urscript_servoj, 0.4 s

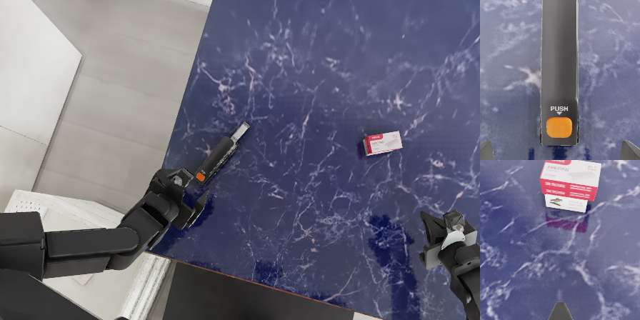R joints 14 31 -2 -116 -36 23 51, 328 -229 128, 62 44 -65, 58 -82 -1, 0. L joints 31 -68 -92 124 61 39 -6, 286 247 86, 64 -31 -70, -44 -90 0, 71. Camera 227 126 1111, 13 3 -99, 24 -97 0
servoj([0.2409, 0.5441, -0.0409, -2.0255, -0.6273, 0.4052, 0.8938]) # right
rq_move(255) # right
servoj([0.5405, -1.1854, -1.5999, 2.1703, 1.0599, 0.6831, -0.1006]) # left
rq_move(73) # left

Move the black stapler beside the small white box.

servoj([0.5352, -1.1267, -1.5985, 2.1058, 1.0671, 0.6858, -0.0919]) # left
rq_move(72) # left
